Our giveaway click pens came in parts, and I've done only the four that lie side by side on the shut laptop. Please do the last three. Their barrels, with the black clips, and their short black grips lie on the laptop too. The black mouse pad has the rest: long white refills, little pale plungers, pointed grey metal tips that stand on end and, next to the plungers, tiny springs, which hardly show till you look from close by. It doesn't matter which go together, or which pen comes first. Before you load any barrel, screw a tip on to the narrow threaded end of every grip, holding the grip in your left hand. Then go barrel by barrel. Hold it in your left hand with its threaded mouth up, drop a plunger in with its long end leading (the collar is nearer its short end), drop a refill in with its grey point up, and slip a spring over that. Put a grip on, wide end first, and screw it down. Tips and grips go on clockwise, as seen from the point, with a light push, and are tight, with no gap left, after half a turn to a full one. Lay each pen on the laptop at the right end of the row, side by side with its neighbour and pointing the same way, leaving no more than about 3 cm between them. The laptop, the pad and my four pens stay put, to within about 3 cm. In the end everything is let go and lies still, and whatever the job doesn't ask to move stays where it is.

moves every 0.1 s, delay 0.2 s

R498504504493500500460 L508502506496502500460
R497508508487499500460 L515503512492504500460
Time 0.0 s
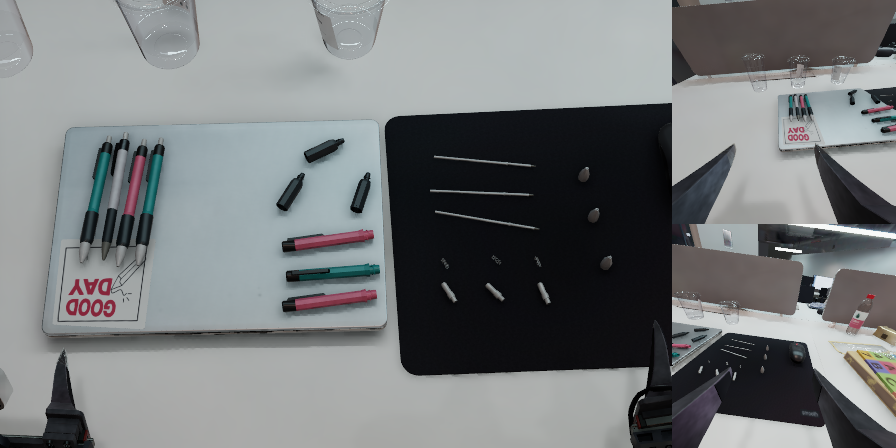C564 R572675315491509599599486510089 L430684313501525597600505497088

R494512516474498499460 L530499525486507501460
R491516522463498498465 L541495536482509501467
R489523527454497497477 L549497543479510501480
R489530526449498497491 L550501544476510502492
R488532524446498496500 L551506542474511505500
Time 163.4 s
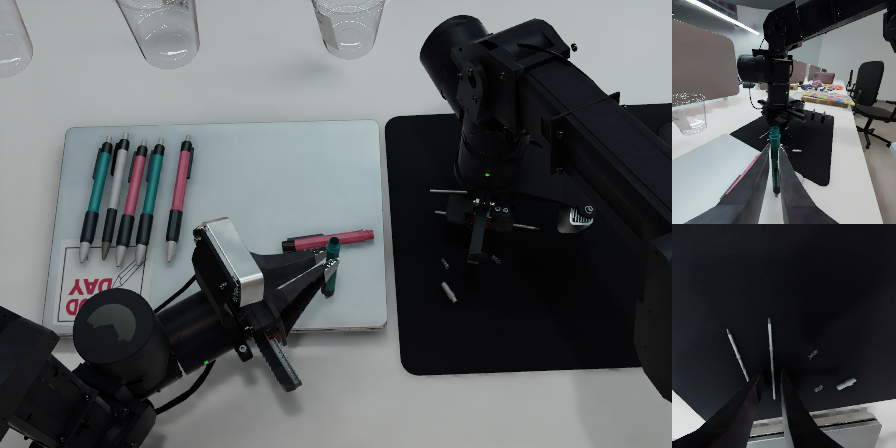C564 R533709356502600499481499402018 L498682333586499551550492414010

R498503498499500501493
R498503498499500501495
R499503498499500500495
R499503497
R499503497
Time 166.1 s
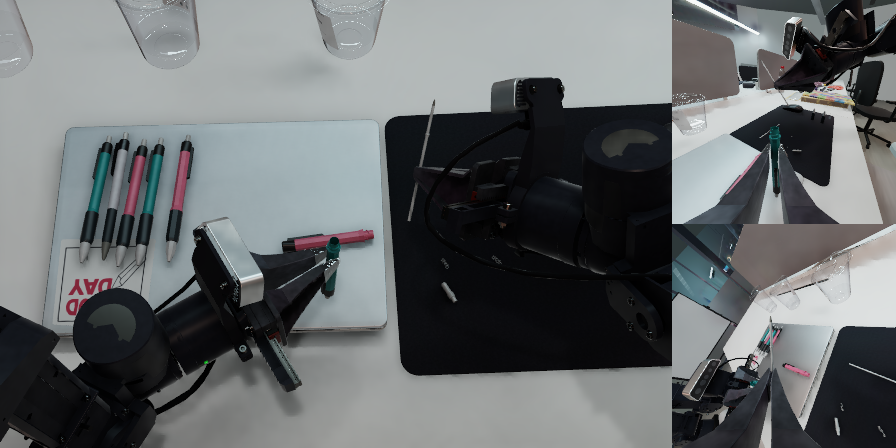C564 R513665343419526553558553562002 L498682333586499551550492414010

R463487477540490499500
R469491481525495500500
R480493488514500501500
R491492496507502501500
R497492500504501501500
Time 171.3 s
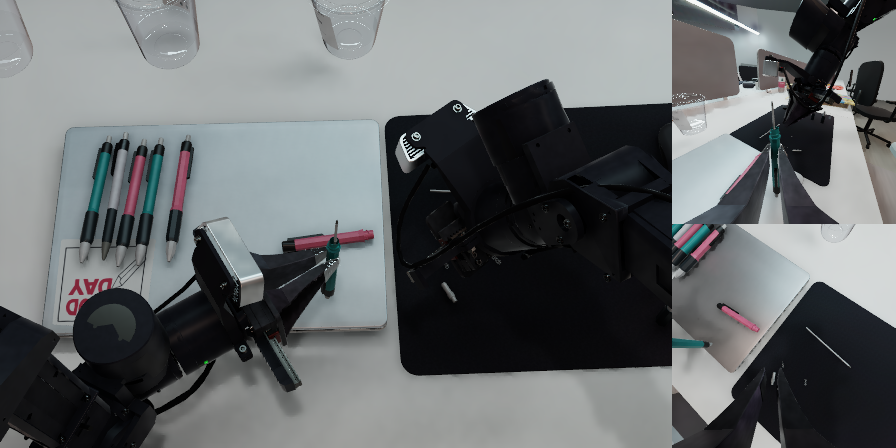C564 R524694342474594523576505565014 L498682333586499551550492414009

R528517496484496483500
R516505496492497492500
R507500496497498496500
R503498495498498498500
R502499496
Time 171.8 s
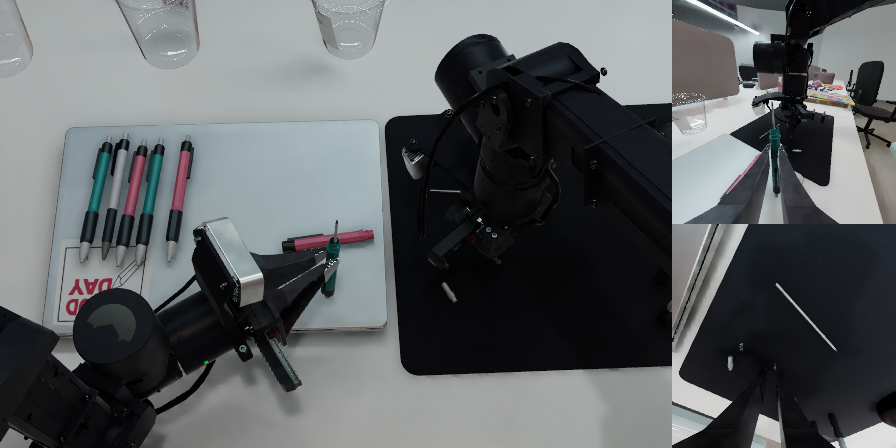C564 R534703343499600500574501568014 L498682333586499551550492414009

R502499496
R502498496
R502499497
R502499499
hold
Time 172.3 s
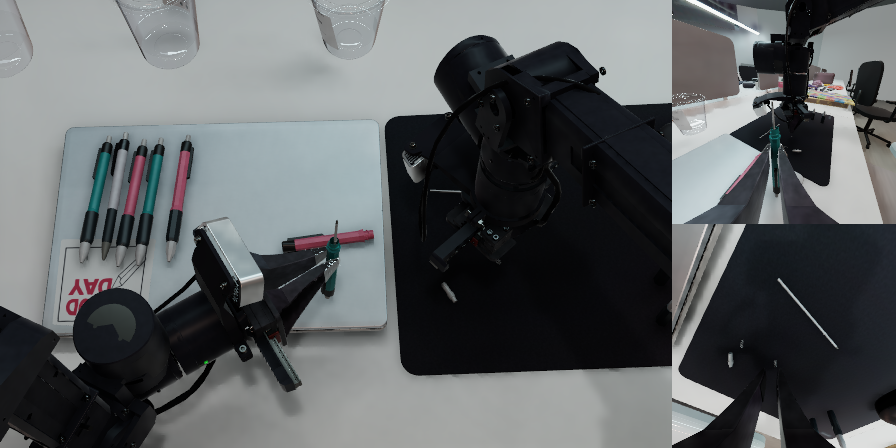C564 R535703342500600499573501568014 L498682333586499551550492414009

hold
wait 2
R500505500
R501510500501501500500
R501516500
R500518502
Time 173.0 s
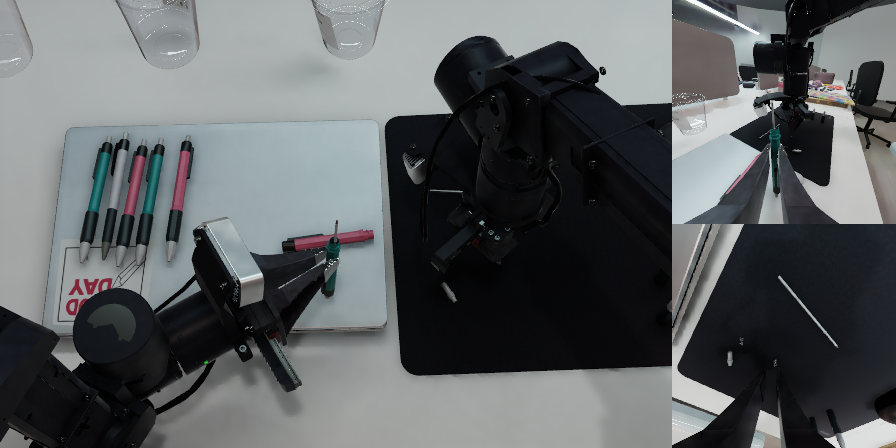C564 R535704342501600498573501569014 L498682333586499551550492414009

R499514503
R500510502
R500505501
R500503501
R500503501
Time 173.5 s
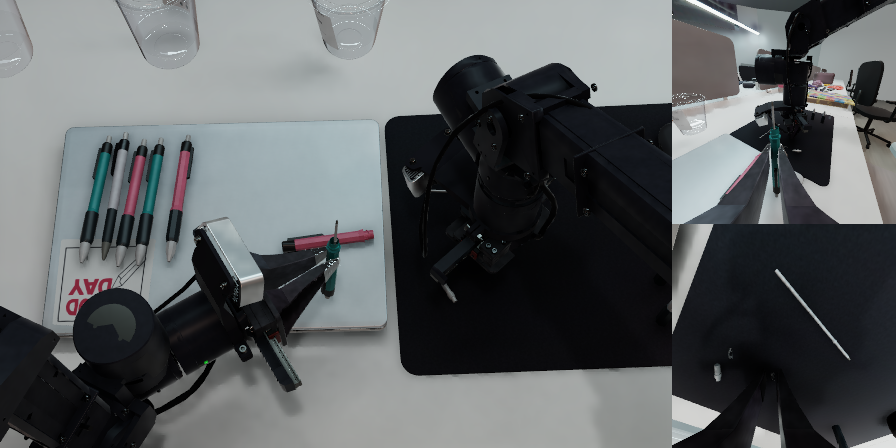C564 R535709342501600499573500569014 L498682333586499551550492414009

R500503501
R500503501
R500503501
R500503501
R500503501
R500503501500501501486
R500503501500501501486
R500503500
R500503500
R500503500
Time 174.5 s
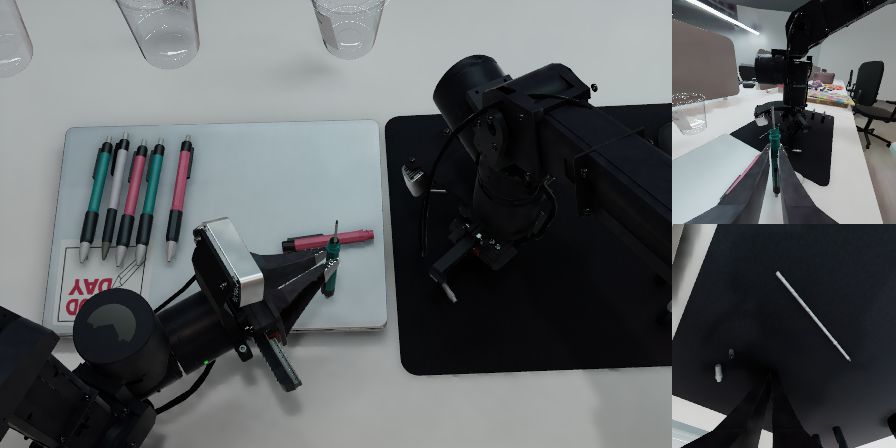C564 R535709342500600499573500569003 L498682333586499551550492414009

R500503500
R500503500
R500503500
R500497500
R500491500
R497476499504502504498
R494463498508503509498
R484452498519503521498
R477449498527504531498
R470445501533502540498
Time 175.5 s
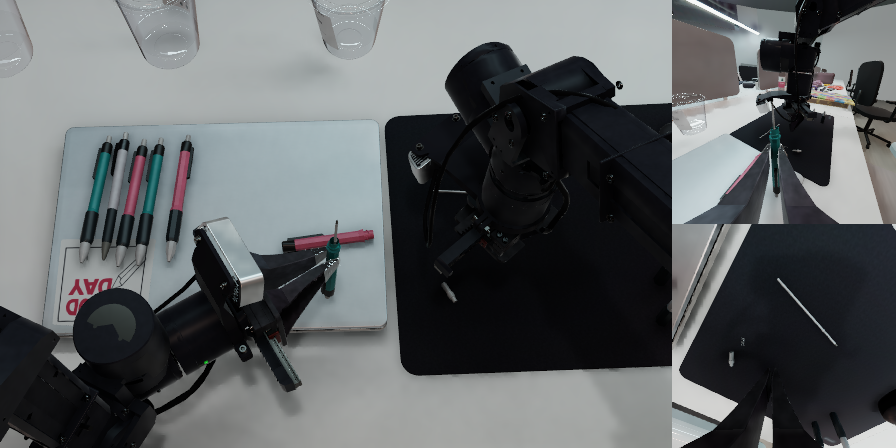C564 R534700341493600507574501567003 L498682333586499551550492414009

R466442504536500545498
R464439504536495548498
R463435503537491548498
R459441499536487545498
R456447494535485542498
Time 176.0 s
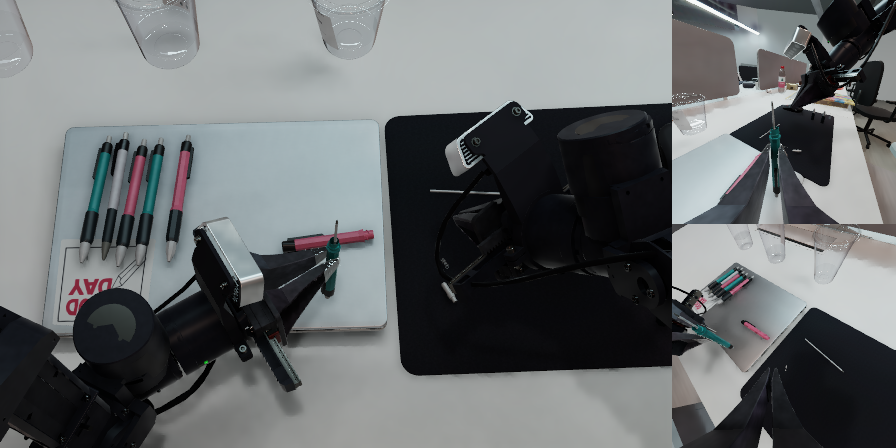C564 R521676339434555551568516571004 L498682333586499551550492414009

R452464489528486532497
R451477486521489524497
R463487489513494514497
R476492493507499507497
R490493498504501503497
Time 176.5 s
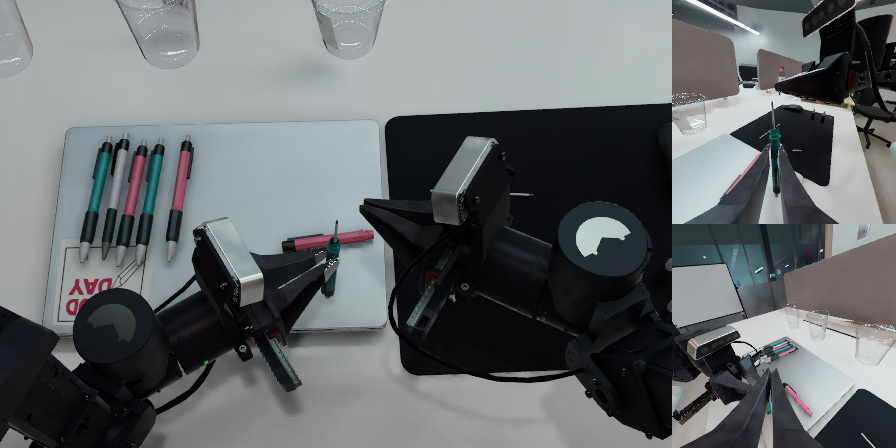C564 R500666334411502546546514588004 L498682333586499551550492414009

R496494500
R500494501
R499494501
R499494501
R499494501
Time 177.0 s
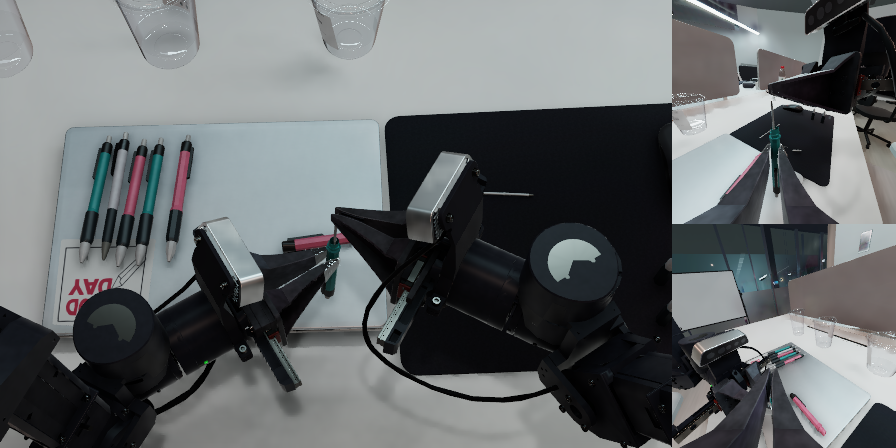C564 R497666333412500547546513588004 L498682333586499551550492414009

R499495500
R500497500
hold
hold
hold
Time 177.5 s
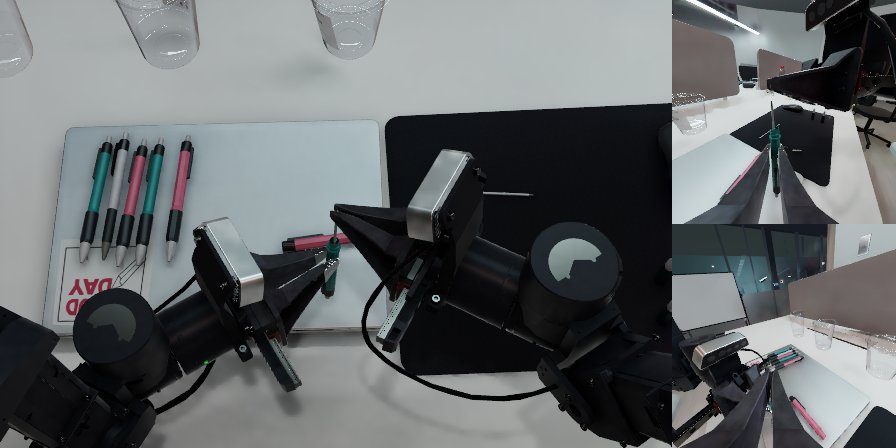C564 R497665333412499547546512588004 L498682333586499551550492414009

R501500501
R501501501
R501502501
R501504501
R501503500
R500502499
R500502499
R500502499
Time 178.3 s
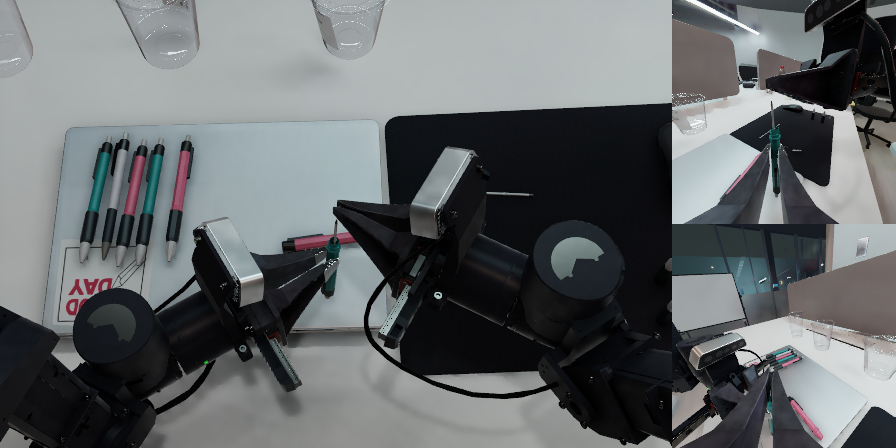C564 R498665334412498547547512588004 L498682333586499551550492414009

R500502499
R500502499
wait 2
R499501500
R499501499
R499501499
R498501499
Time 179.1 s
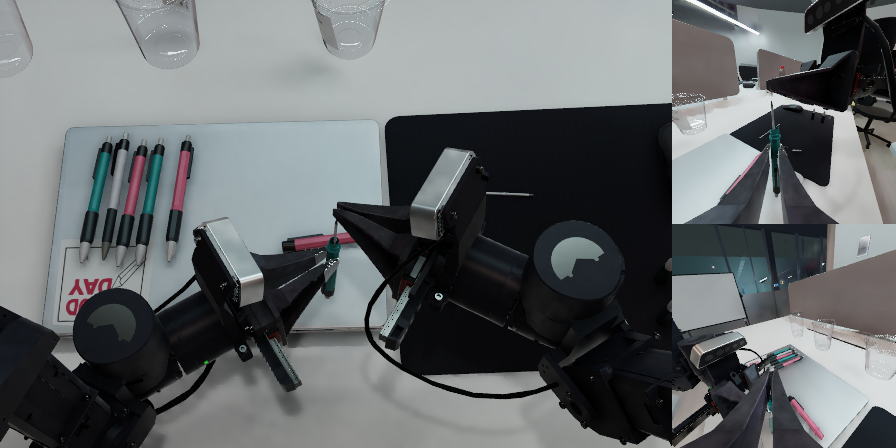C564 R498665334412498547546512588004 L498682333586499551550492414009

hold
hold
hold
hold
R501499501
R501499501
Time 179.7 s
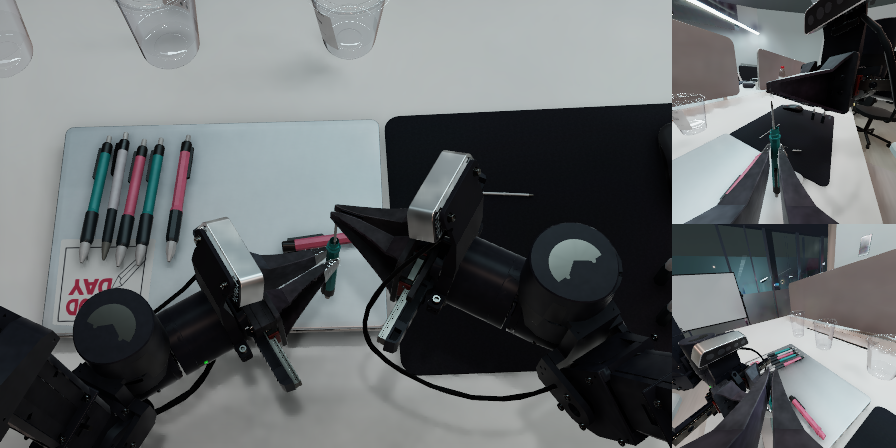C564 R497665333411498547546512588004 L498682333586499551550492414009

R502499502
R502499502
hold
hold
hold
hold
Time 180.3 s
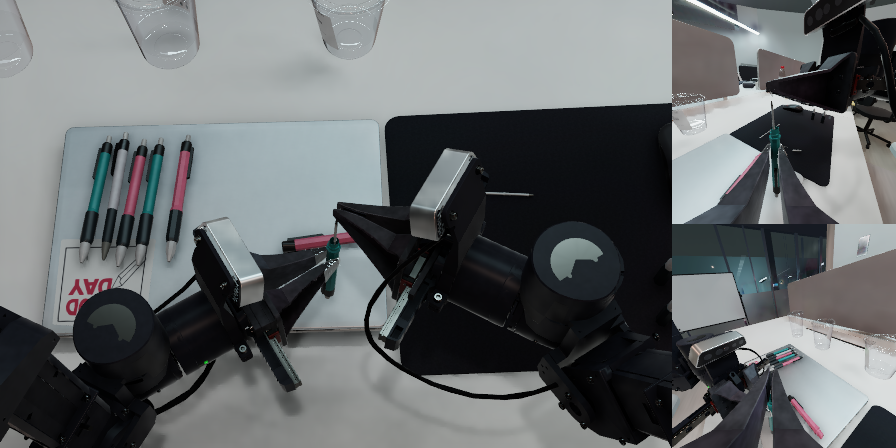C564 R498665334412499547547512588004 L498682333586499551550492414009

hold
hold
hold
R499499499
hold
R498500498
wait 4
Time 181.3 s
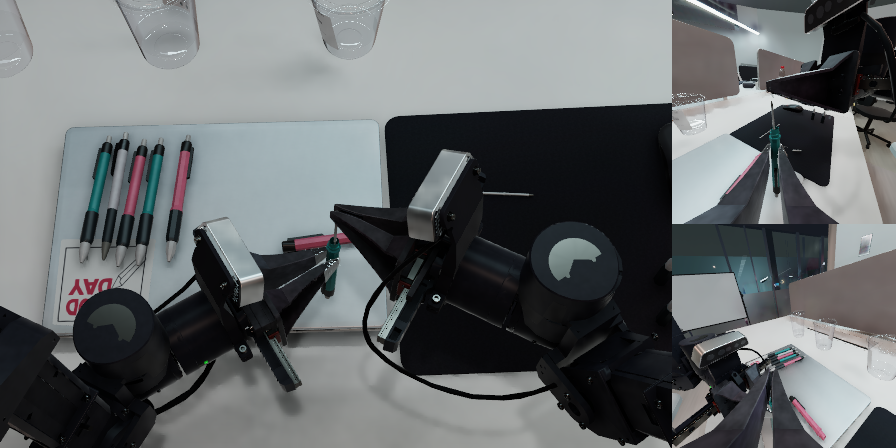C564 R497665333411499546546512588004 L498682333586499551550492414009

R501500501
R502500501
R503500502
R503500502
hold
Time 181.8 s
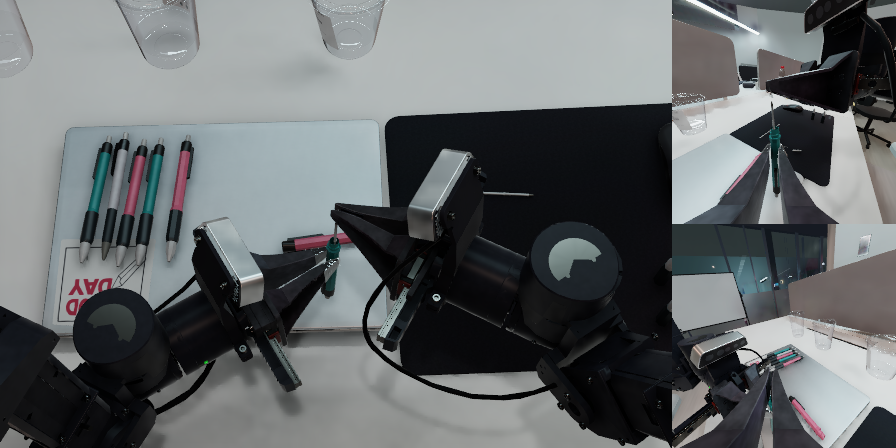C564 R498665334412499547546512588004 L498682333586499551550492414009

hold
hold
hold
R499500498
R498500498
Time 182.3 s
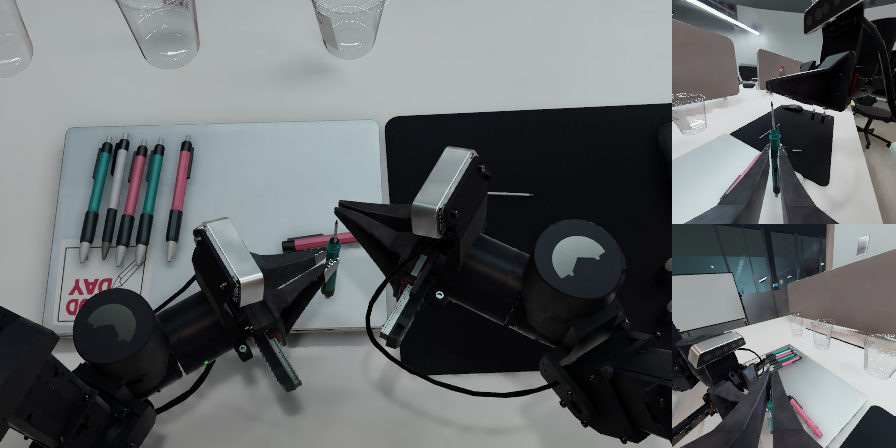C564 R498665334412499547547512588004 L498682333586499551550492414009

R497500498
R498500498
hold
hold
hold
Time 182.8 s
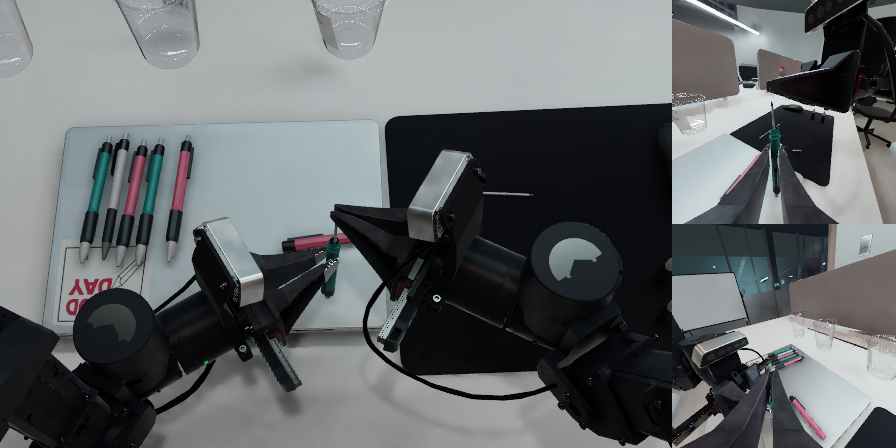C564 R497665333411499546546512588004 L498682333586499551550492414009

hold
hold
R501500501
R502500502
R502499502
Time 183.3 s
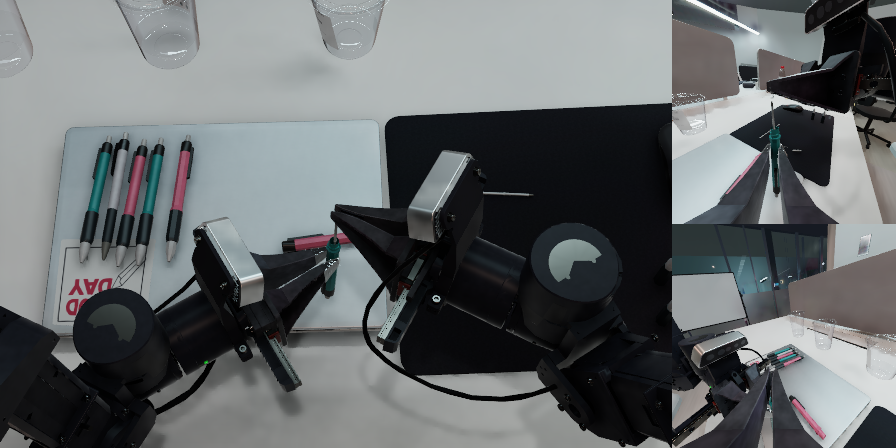C564 R498665334412499547546513588004 L498682333586499551550492414009

hold
hold
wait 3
R499500499
R498499499
R498499499
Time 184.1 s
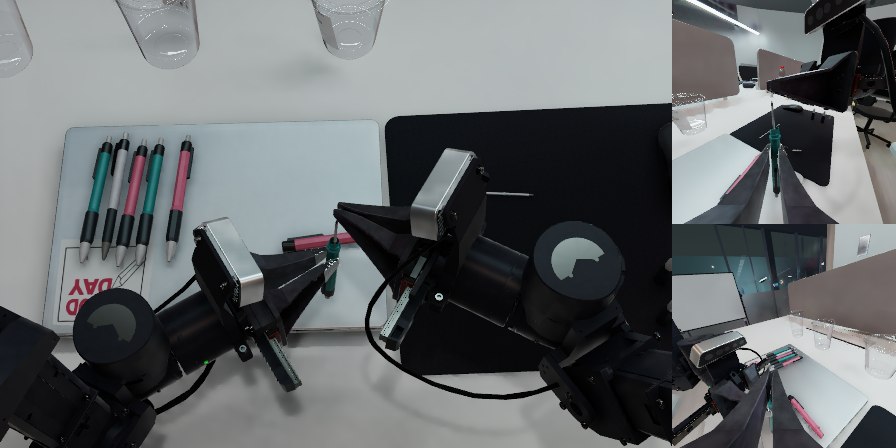C564 R498665334412499547546512588004 L498682333586499551550492414009

hold
hold
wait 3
R500500501
R501500501
R502501501
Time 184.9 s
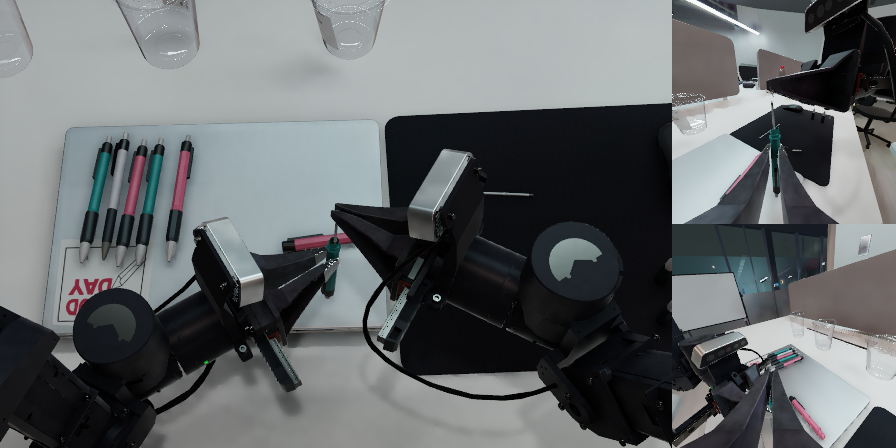C564 R498665334412498547546512588004 L498682333586499551550492414009

R502501502
R502501501
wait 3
R499501499
R498501498
R498501498
R498502498
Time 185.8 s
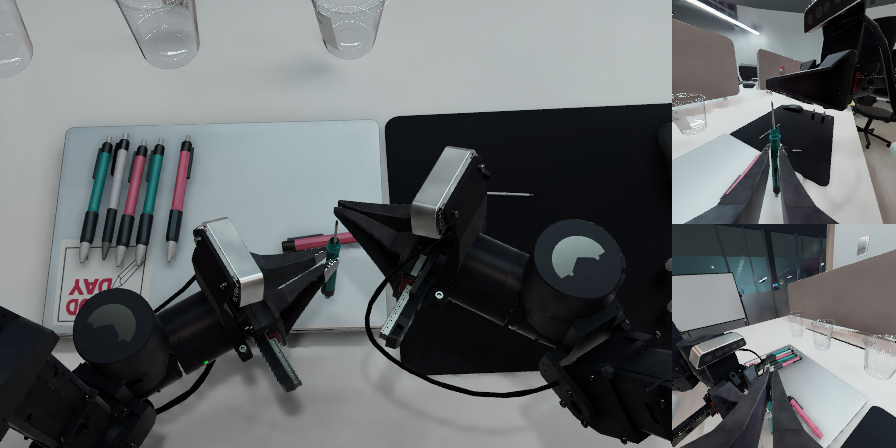C564 R498665334412498547546512588004 L498682333586499551550492414009

R499502499
hold
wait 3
R500502500
R500504500
R500506500
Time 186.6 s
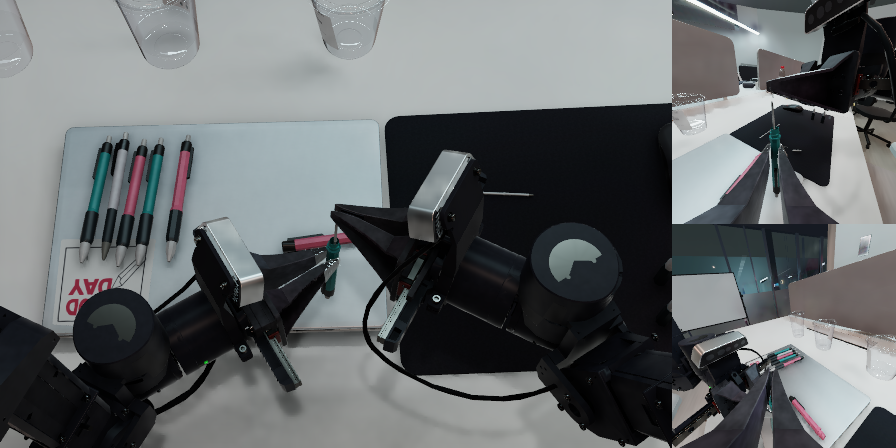C564 R497665333412498547546512588004 L498682333586499551550492414009

R500504500
hold
R500502500
R499505499
R499504499
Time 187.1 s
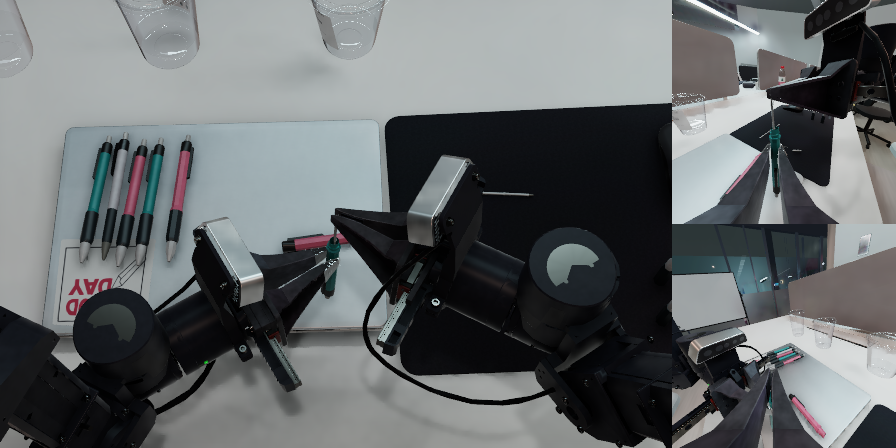C564 R497667333412498547546512588004 L498682333586499551550492414009

hold
hold
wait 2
R500500500500500500514
R500500500500500500511
R500500500500500500508
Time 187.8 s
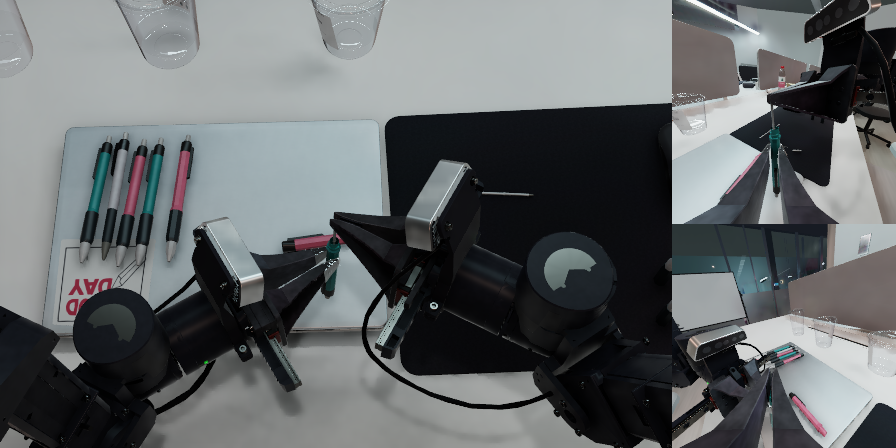C564 R497668333412498547546512588005 L498682333586499551550492414009

hold
hold
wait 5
R505500497
R511499494
R525499492494504497500
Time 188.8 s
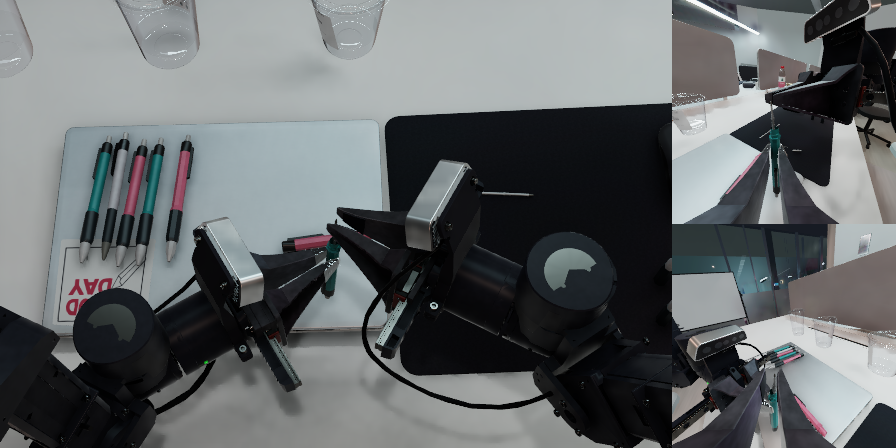C564 R498669333412499547546513588014 L498682333586499551550492414009

R537501490489508494500
R550512492477516486511
R558523495466522479511
R564532495458526474506 L499500498503500503492
R567537493454527472500 L499501496506500505492
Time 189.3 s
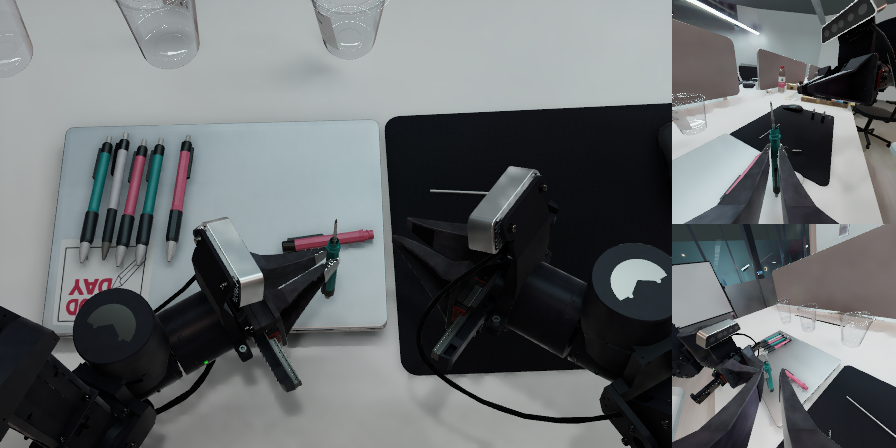C564 R516668330423522560564522573024 L498682333586499551550492414009

R570538489453525471500 L498502493511501510492
R571535486453524472500 L497503490514501513492
R570532484452521473500 L497503491513502512492
R569529482452519474500 L498503493510502509492
R565527481458514479500 L500502495506501505492
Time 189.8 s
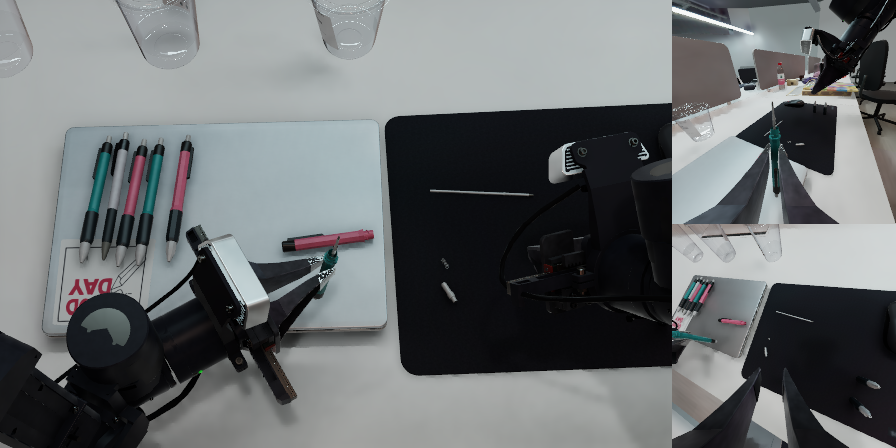C564 R547681331472586543595519524024 L497682331586503550550512414010

R560526481464510483500 L500501497502501503492
R544518485477505490500
R529511489488501495500
R513503493495499498500
R505500495497499499500
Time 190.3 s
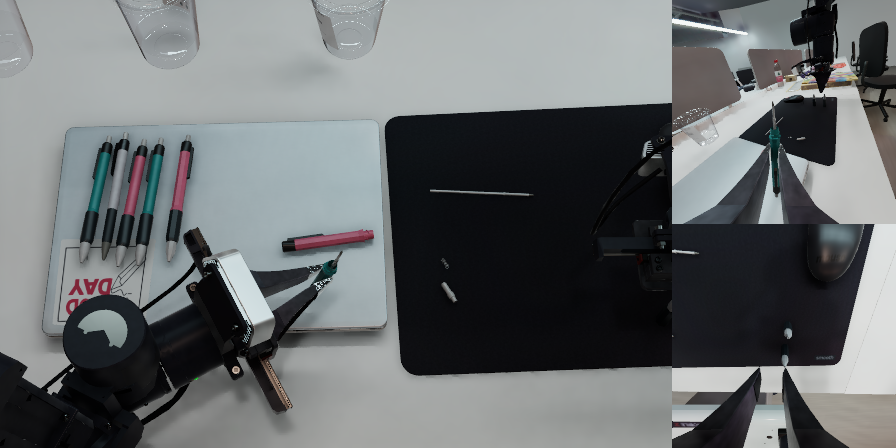C564 R572692327499600502600501502024 L497683330587505550548518414009

R501499495
R500499495
R500499495
R500499495
R500499497
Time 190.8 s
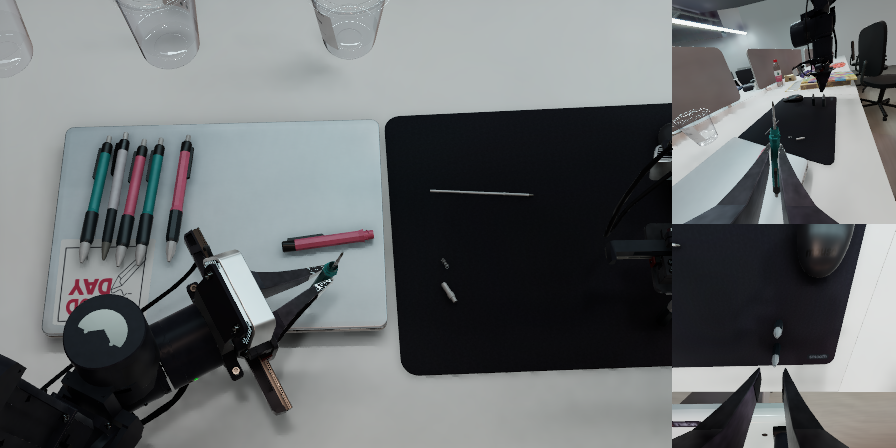C564 R573693327500600501600500502024 L497683330587505549548518414009

hold
hold
hold
hold
hold
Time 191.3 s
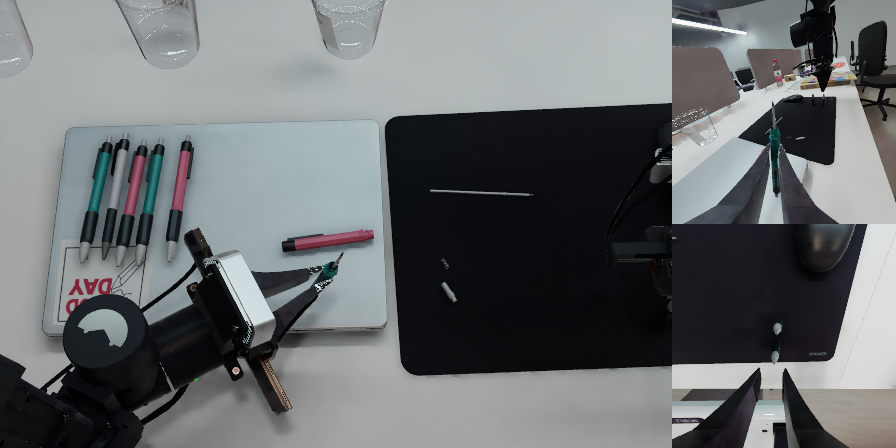C564 R573692326500600500600500503024 L497683330587505549548518414009

R501504500
R501508500
R501518501
R501525502
R501526502
R500524503
R500517502
R501511502
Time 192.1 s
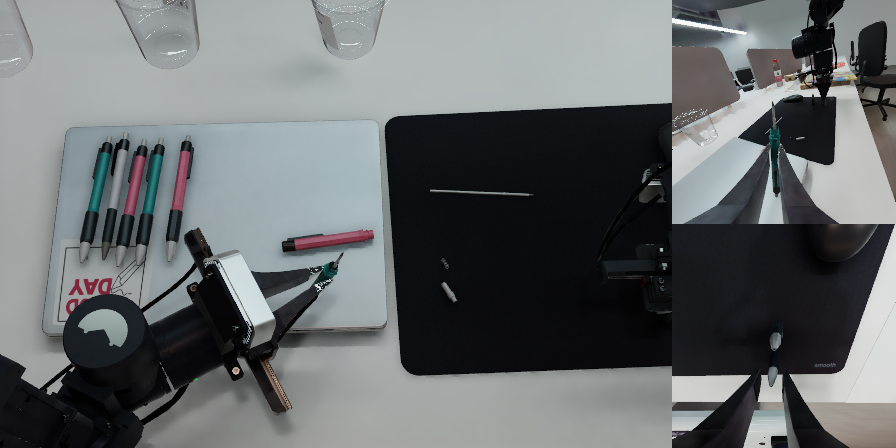C564 R573701326500600499600500503024 L497683330587505549548518414009

R501505502
R501503501
hold
hold
R500501500500500500476
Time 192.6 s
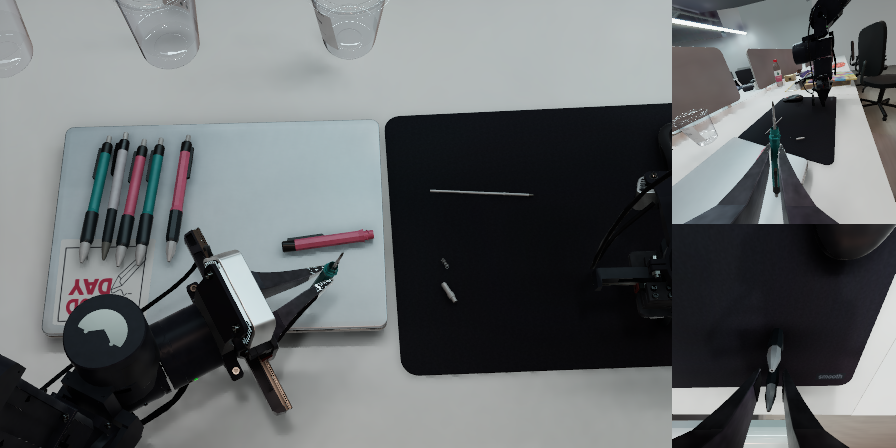C564 R573705326500600500600500503024 L497683330587505549548518414009

R500501500500500500476
R500501500500500500488
R500501500500500500488
R500501500500500500488
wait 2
R500494500
R500487500
R499472499500499500490
R498460499500498500490
